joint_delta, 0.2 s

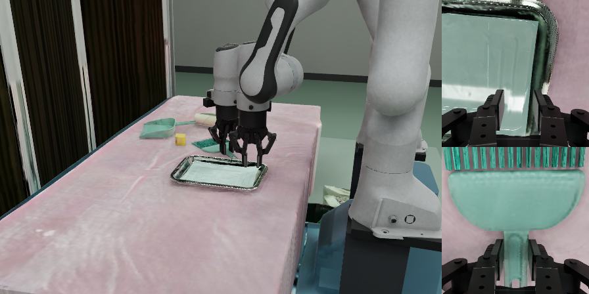R joints 10 26 12 -134 -14 158 30, 470 -45 20, 0 0 -100, -66 -76 0, 23. L joints -10 2 -9 -161 5 161 13, 346 124 62, -1 3 -100, -99 -13 1, 28. Camera 76 1252 582, 28 -88 -38, -95 -30 -1

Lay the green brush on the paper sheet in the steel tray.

R491499508496506497487477 L532462519603521324291501
